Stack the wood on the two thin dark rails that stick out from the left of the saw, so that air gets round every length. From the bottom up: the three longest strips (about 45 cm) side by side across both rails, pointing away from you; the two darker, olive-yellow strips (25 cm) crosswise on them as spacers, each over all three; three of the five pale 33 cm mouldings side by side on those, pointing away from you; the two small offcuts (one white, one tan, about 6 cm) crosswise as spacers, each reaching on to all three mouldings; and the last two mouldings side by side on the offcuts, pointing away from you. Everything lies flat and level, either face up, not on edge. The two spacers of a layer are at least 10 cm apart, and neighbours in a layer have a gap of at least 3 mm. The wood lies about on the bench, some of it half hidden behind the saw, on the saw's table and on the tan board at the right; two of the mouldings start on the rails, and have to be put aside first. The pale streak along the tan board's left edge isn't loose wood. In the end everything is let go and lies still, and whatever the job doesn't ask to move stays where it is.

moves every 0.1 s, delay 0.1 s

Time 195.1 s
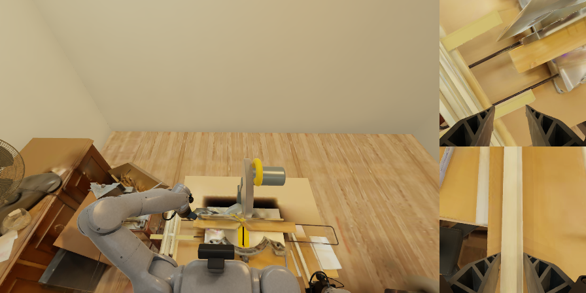C549 R608803276495592539599500512018e568706199 L448761343500600500588500452027e404646303

R493466452485501499490
R493466451485501499490
R493466452486500499490
R494466451486500498490
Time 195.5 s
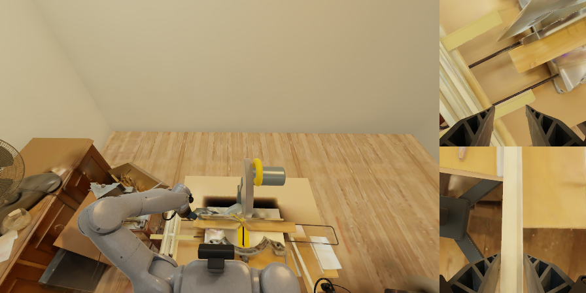C549 R606790259497598520599501511018e562690196 L448761343500600500588500452027e404646303

R501460468491497503490
R507454485496493510490
R511455508500490512490
R507459525501489512490
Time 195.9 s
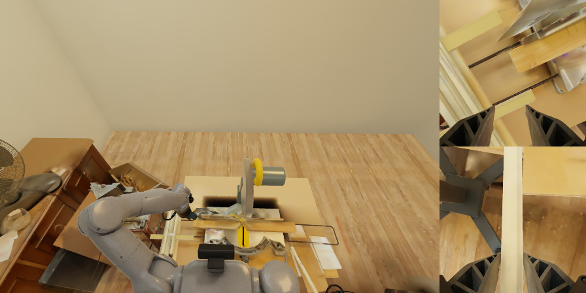C549 R606773249487599511598511517018e561676198 L448761343500600500588500452027e404646303

R502463537502487512490
R499465542503487513490
R500481526502492507490e525487518
R502495509500497501490e510489510
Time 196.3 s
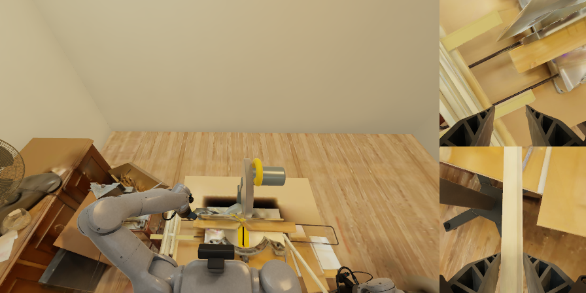C549 R605759263468594511590527533018e574672204 L448761343500600500588500452027e404646303

R501500497
hold
R498504503501499501490e503503501
R489514515502495503490e511511502
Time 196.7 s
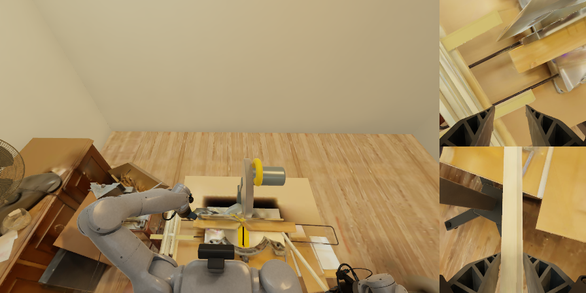C549 R605758264467594510590528534018e577671207 L448761343500600500588500452027e404646303

R478526531504489505490e523523506
R464534547507483507490e533533512
R452537560509478507490e539539519
R441534567510473507490e544543529
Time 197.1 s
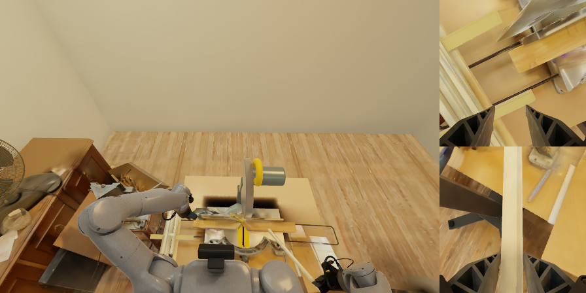C549 R595769277460591509581531550018e585679211 L448761343500600500588500452027e404646303

R432526570512469505490e545543539
R428517567513468503490e542538548
R427508560514467501490e538531555
R432502551514467498490e532523559
